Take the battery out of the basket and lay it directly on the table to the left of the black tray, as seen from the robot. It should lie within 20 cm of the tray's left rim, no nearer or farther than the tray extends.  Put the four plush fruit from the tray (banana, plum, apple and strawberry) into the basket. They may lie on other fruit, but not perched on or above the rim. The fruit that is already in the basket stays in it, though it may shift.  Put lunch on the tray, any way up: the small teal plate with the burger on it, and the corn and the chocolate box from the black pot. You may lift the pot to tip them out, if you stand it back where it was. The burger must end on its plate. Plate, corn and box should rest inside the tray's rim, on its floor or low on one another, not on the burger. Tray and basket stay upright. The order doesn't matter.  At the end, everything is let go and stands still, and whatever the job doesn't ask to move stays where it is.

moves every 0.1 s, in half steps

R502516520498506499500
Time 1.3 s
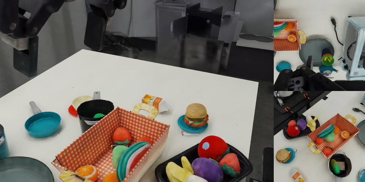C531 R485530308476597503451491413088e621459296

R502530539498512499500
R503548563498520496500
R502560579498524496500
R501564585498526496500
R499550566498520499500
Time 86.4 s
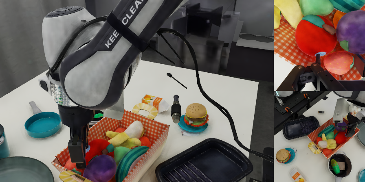C531 R471618365500600500508500400062e561482336

R503494499
R504494498
R504494498
R504494498
R504496498
R504496498
R506496499
R506496499
R506496499
R506498499
R507500497
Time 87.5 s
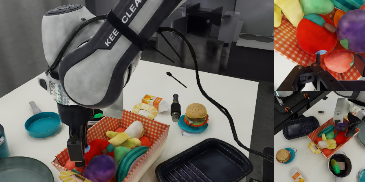C531 R470617365499600500508500400062e561482336

R507500497
R507500497
R506500499
hold
hold
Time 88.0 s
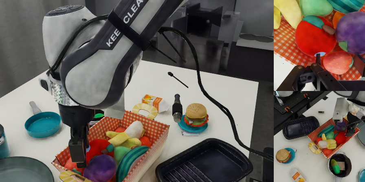C531 R471618364500600500508500400062e562481336

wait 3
R498478503
R498456506
R498432518494494513500
R499414528488486523500
R501418548481480533500
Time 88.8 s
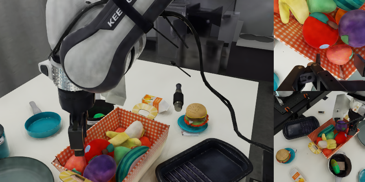C531 R470609367494600499511499401062e566478336

R502432560481480538500
R502456553487484532500
R497476546489484529482
R489486533488486526482
R484488525490486524485
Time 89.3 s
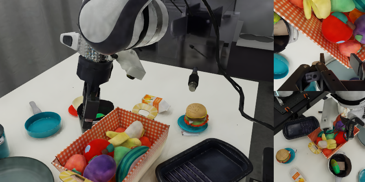C531 R472601378479597491520495402047e575474340

R481490526491490522494
R481494523492492521500
R479498515492494516500
R478502512493494515500
R475500513493494515500
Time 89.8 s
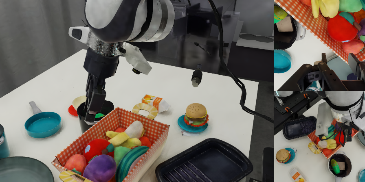C531 R473599382473596487525494403044e577475343

R473500516492494516500
R473498521492494516500
R473498521492496516500
R472498518493498515500
R469498511494498513500
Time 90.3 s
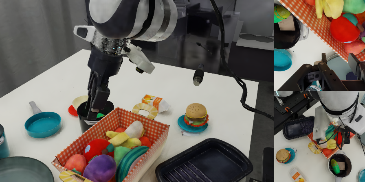C531 R473599384471594485527493404044e579475345

R469496509495498511500
R468496506495498511500
R468496506495500511500
R474498507495500508500
R483502508497500505500
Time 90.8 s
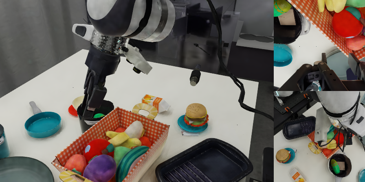C531 R470599385467593483528493404044e579476346

R490502505
R496502500
hold
R502498497
R504496498
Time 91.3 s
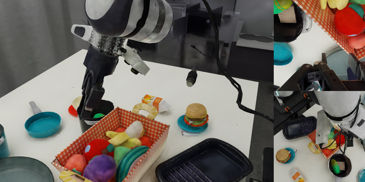C531 R469599385466592482528492404044e578477348

R506498499
R504498500
R504498500
R504498500
R506498499
R506498499
R506498499
R506498499
R506498499
R506500499
R507502497
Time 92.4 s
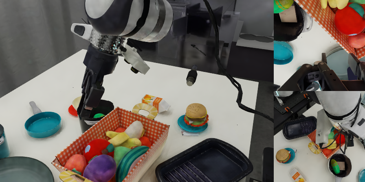C531 R469599386466592483529493404044e578477347

R506502499
R504502498
hold
R501502506e498502503
R501506522494500501500e494512513
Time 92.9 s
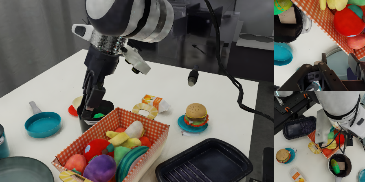C531 R470599386466593483528493404044e578477348

R499514542486500503500e489526529
R497522564479496508500e481544545
R489530585470492514500e474566564
R478538602466488521500e463590581
R468544615465484530500e457610591
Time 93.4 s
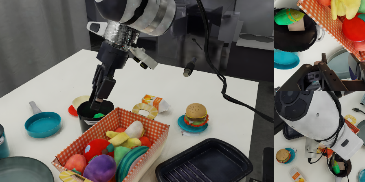C531 R473601397461588471529482406044e577482352

R460546619466480540500e454628596
R455542620472476548500e451640592
R453536617479474555500e454648584
R451526611489472559500e456650574
R453518598496470559500e460646564
